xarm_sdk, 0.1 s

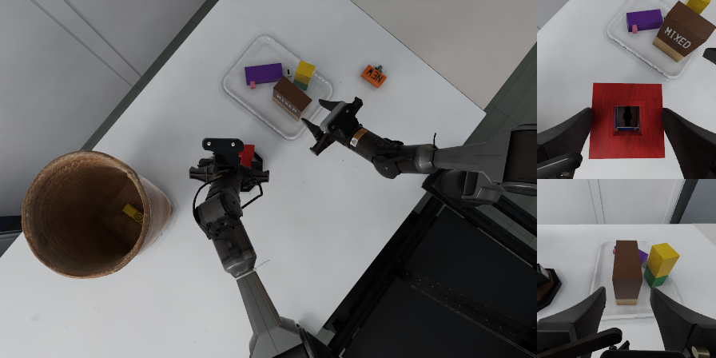R 388 -201 100, 86 -4 -50, -4 -100 0, 58. L 457 19 153, 29 -39 -87, -81 -59 0, 87. Camera 335 44 938, 5 -6 -100, -77 -64 0
right.set_servo_cartesian([388.4, -201.0, 100.4, -180.0, -59.8, -2.4])
right.set_gripper_position(493)
left.set_servo_cartesian([457.4, 19.4, 153.3, -180.0, -29.2, -53.8])
left.set_gripper_position(745)

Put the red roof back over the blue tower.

right.set_servo_cartesian([388.5, -200.9, 100.5, -180.0, -59.8, -2.4])
right.set_gripper_position(492)
left.set_servo_cartesian([458.3, 19.1, 152.9, -179.7, -29.8, -54.1])
left.set_gripper_position(394)
